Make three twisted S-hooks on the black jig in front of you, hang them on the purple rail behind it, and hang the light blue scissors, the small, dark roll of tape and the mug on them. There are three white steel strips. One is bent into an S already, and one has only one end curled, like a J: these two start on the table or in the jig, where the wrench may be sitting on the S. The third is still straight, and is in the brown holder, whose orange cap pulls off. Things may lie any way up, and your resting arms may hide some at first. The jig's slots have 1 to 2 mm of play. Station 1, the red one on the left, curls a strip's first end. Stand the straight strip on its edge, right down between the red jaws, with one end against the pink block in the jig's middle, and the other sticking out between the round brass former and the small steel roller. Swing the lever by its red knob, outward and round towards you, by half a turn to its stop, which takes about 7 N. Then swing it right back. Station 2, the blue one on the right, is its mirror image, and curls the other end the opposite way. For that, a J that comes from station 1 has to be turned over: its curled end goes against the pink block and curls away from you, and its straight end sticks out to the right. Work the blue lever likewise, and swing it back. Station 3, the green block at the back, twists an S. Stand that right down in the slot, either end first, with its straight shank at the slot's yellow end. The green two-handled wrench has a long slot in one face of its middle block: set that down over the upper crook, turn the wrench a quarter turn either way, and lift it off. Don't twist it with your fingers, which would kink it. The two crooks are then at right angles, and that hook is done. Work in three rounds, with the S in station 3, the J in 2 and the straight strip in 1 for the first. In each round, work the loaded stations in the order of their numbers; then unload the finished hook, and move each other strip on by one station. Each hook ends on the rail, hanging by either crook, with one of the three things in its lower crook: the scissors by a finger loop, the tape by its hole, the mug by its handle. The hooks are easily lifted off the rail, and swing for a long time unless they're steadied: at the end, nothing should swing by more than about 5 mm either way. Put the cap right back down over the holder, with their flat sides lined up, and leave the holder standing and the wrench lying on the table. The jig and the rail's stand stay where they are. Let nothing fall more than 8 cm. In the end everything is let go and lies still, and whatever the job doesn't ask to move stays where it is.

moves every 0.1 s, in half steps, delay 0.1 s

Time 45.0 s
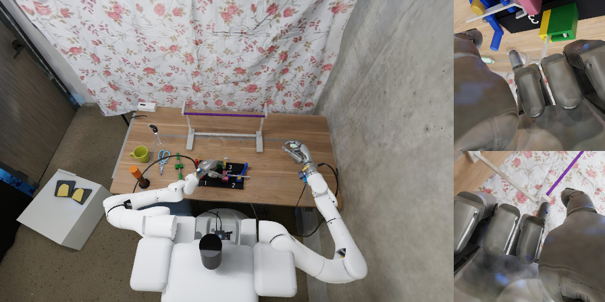C558 R577765422416528546447469421022e613744275 L494819410555583498497504600040e377757335

L437484495498498496505
L420482500
L444488499
L446488500500498500500
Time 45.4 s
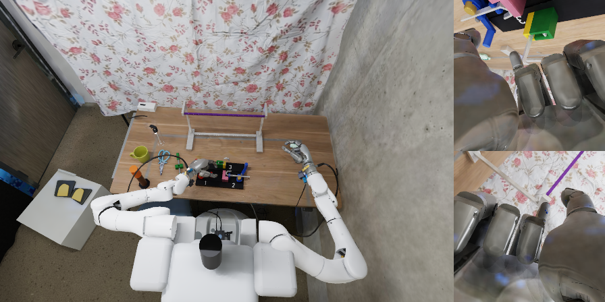C558 R577765422416528546447469421022e613744275 L482815409557582498496505600044e371747329

L438482497
L420484500501496498500
L442492502
L436494490500498500508e494486428
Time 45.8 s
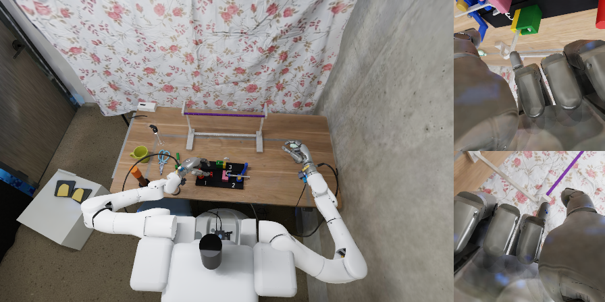C558 R577765422416528546447469421022e613744275 L473811410558581499495504600044e367738324

L419492483497498500508e493488410
L400486484e494508380
L407486484e497520382
L384484488497494503500e500530366
